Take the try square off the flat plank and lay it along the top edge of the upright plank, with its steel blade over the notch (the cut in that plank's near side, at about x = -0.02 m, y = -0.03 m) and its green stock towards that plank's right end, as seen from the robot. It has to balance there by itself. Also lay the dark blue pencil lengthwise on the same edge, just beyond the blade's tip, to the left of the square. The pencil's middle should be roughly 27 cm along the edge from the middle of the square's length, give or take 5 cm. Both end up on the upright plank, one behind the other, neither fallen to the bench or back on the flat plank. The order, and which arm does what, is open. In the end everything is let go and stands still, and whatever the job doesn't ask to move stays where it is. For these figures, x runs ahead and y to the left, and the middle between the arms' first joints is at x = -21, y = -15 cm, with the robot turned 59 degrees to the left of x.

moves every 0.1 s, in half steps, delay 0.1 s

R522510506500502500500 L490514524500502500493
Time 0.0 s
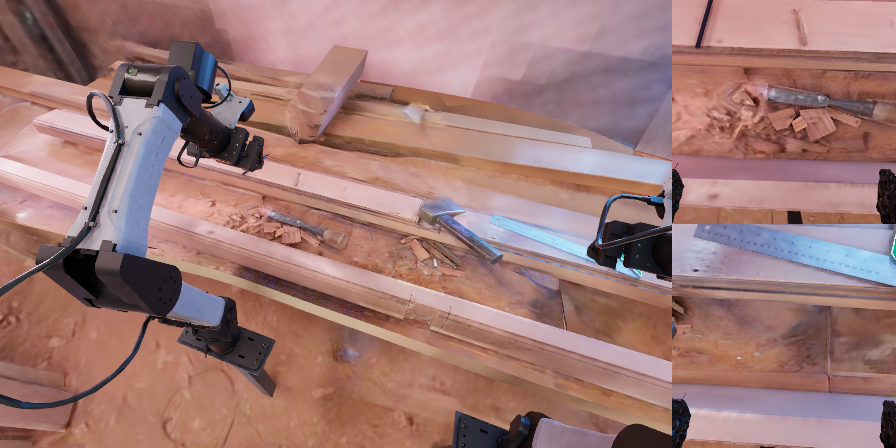C553 R619614313515589544595500468094 L453612374517587546594500467094

R543522513498504499500 L481528545498504501493
R569536524498508499500 L471546575498506499489
R582546533497508497500 L468556594499510496492
R594550540496510495500 L468560609501516496489
R603550542498510492500 L470560616503520495492
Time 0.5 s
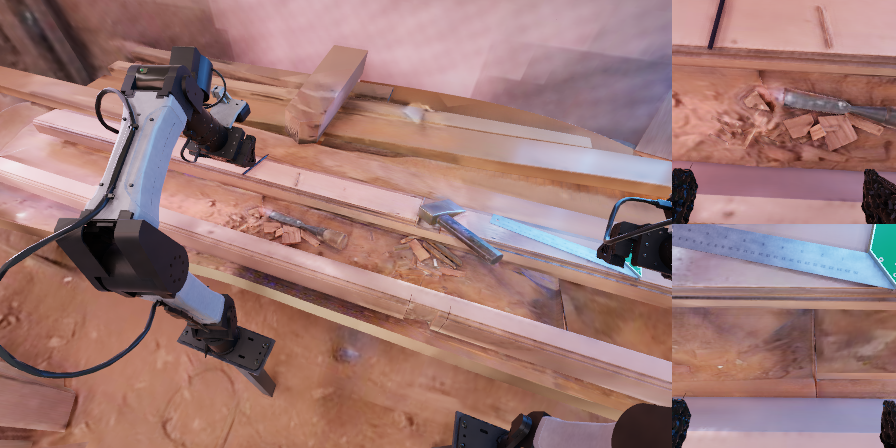C553 R629619315517590540593499462094 L447620383515589542595499468079

R610552544498512492495 L471562620505522495489
R612554545497514490495 L472558622507522494493
R610552544497514490500 L473548624510520493489
R606546545499514488500 L475540625513520494492
R597534543500514485500 L480538614513518494489
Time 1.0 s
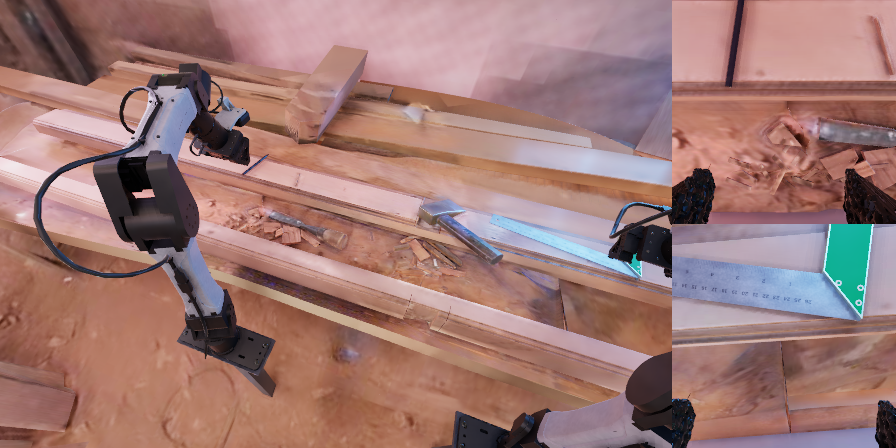C553 R648633322519592534589498454090 L440638404520592535592495461062

R591524543502512485500 L483538602512518492493
R575520539503512487495 L490536584510514493489
R568518535503512489500 L495532572509512493492
R551516527502510491500 L501524556509510495500
R542512524502510491500 L507516546509508495500
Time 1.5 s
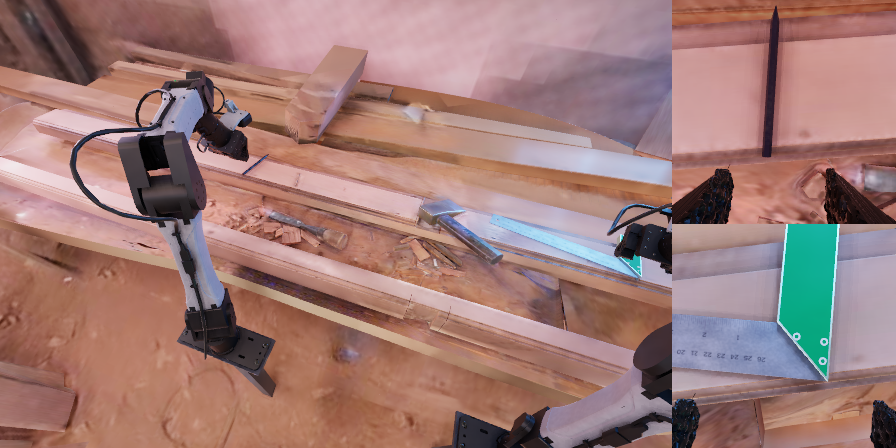C553 R660642329524592530586494450085 L436650420523591534589494455046

R532502516504508493500 L507504531509508495500
R524494512504506493500 L506494523509506493500
R519490509503506495500 L507490519507506494500
R516492506503504495500 L509492516505506495500
R516492506501504496500 L506492515505506495500
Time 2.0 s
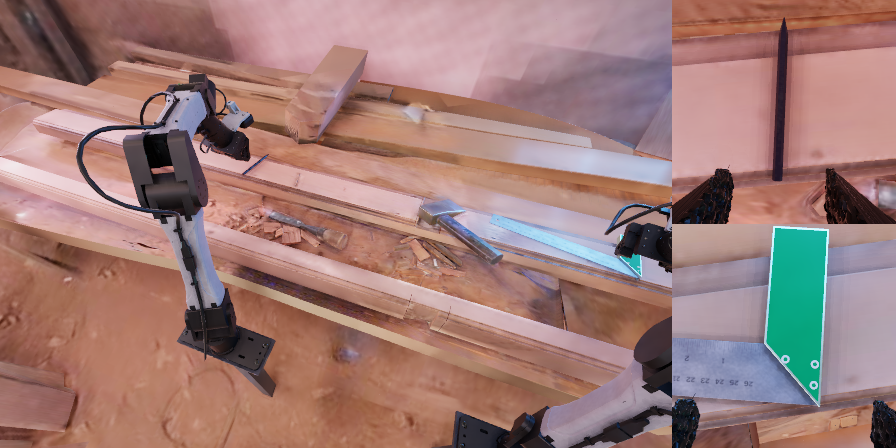C553 R663644331526592530585492449085 L436653423524591535588495454046

R514494506501504496500 L508492514505506495500
R514494504 L507494509503504495500
R507498502 L504496505
R504498501
hold
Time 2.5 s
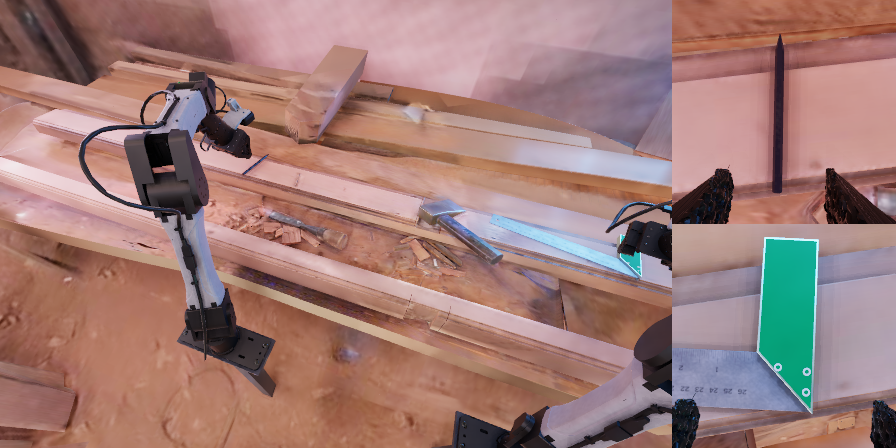C553 R665644332528591530585491447085 L437652425526589537587494451046

hold
hold
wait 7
R516514520500502500493 L511522516495500504494
R532528541500504500493 L520542534489500505494
R538544547498504501488 L525560539484500509490
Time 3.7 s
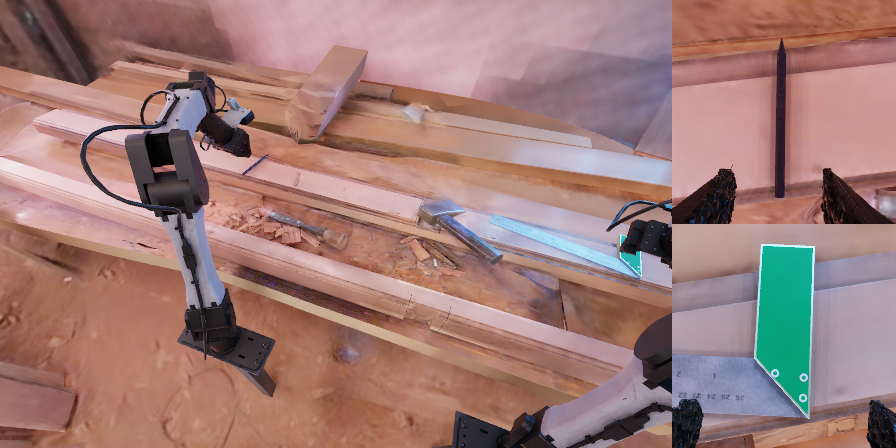C553 R666644333529591530584491447080 L437652427527589537587494451042

R533552543497504503492 L527570530480498512493
R519546530 L526560511480498512500
R511534524499502498500 L518548503484498511500
R502524516 L507532496490496507500
R497522511 L502526493493496506500
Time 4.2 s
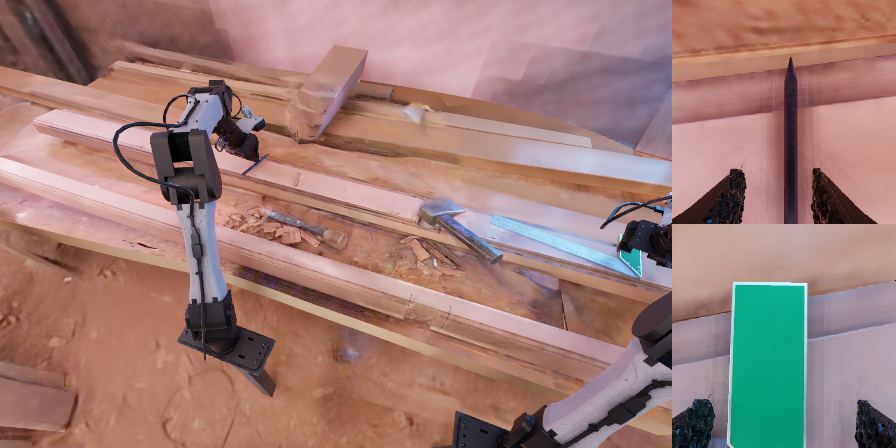C553 R673653339529591528582491444071 L440664433524593529587493451034

R491528507 L504522493495496505500
R486534502 L504526493495496505500
R485532500 L506528492495498505500
R484532500 L506530492495498504500
R484528500 L507526494
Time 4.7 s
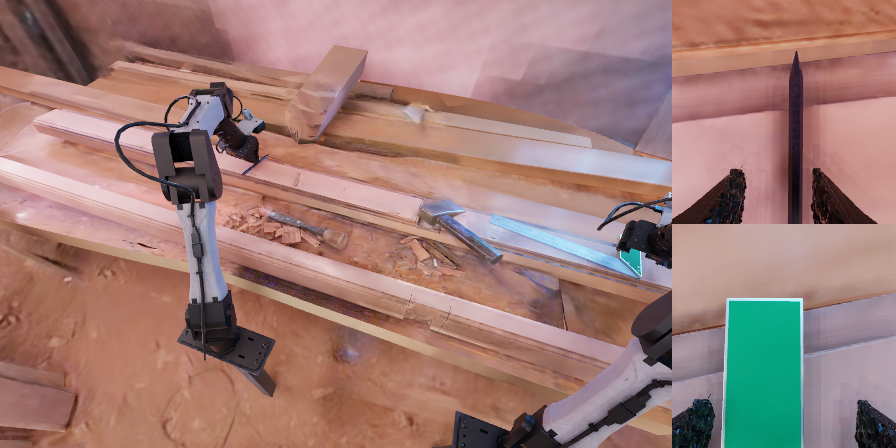C553 R675655340531590529582490444071 L440665433523593528587493451034

R483524499 L507524494
R484520500 L506524492
R483522499 L506524492497498503500
R483522499495498505500 L506524492495498504500
R483522499495498505500 L506520492
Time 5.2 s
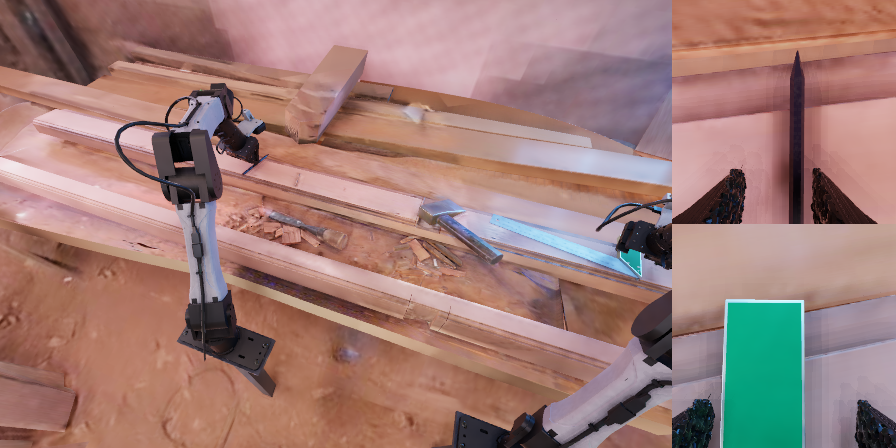C553 R675655341531590529582490444071 L440667433523593528587493451034

R485516498 L507512496
R489514497 L507510496
R493508498 L505508495
R497504497 L504508491
L503508489
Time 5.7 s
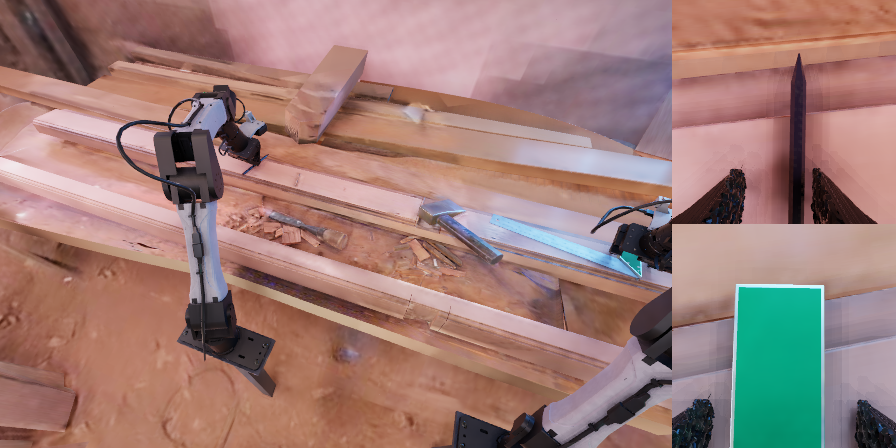C553 R673658341530591528583490444071 L440668434521593529588495452034

L501508489
L501508489
L501508489
L501508489
L501506489
L502506491
R499500498500500500460 L502506491496500501465
R500500500500500500460 L502506491496500501465
R500498500500500500460 L503506489496500499486
R501498498500500500461 L503506489496500499494
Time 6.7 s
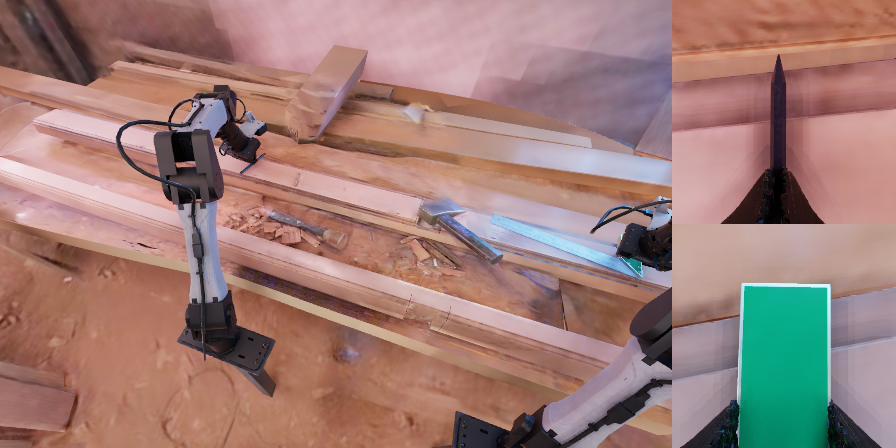C553 R672658341529591528583491444040 L440668434520593530588496452006

R501498498500500500461 L503506489496500499494
R499498498500500500461 L503506489494502500494
R499478496 L501490483494502500494
R498456492 L500472479493502498494
R496424487 L497448474493502498494
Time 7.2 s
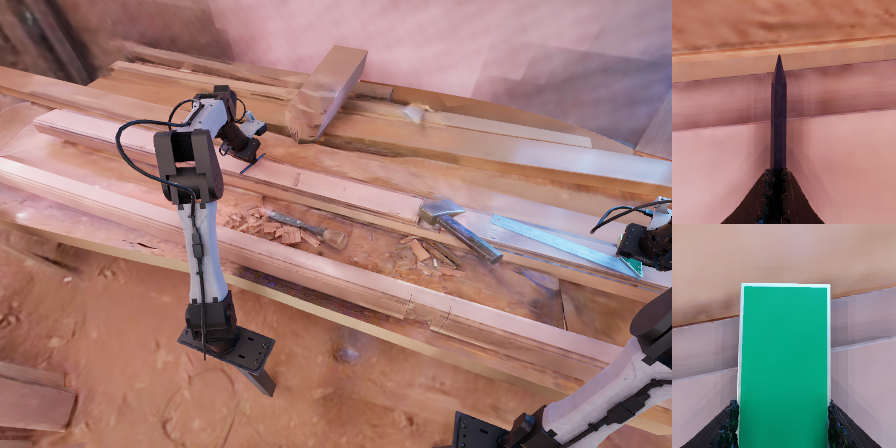C553 R672658340529592528583491444040 L440668434520593530588496453006

R496394487 L496426470
R500382492505500495490 L493412475
R502392491505500495490 L491400490508500500494
R499432488 L489414505515500500494
R499462490 L489426511516500500494
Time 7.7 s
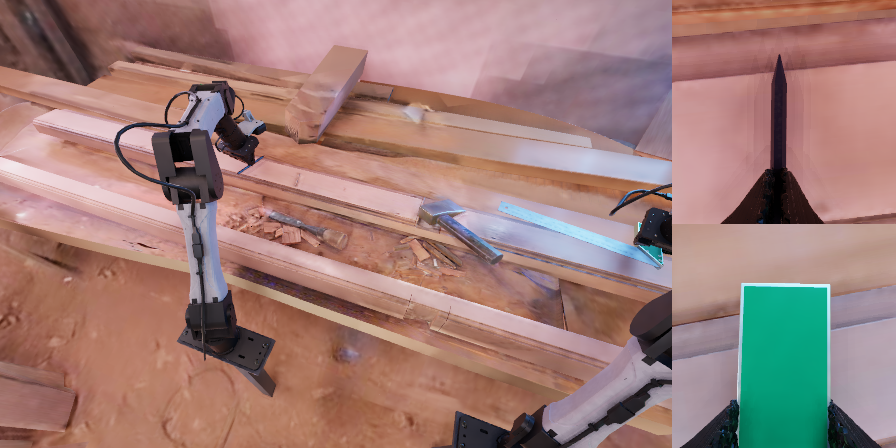C553 R671644339529591528583491444040 L440663428521596520588491453006

R502480493 L489430520518500499494
R508480498 L490430524521502500494
R511474503507500494490 L489432528523502500494
R514470504509500493490 L489438526523502500494
R514470504509500493490 L492446523521502500494
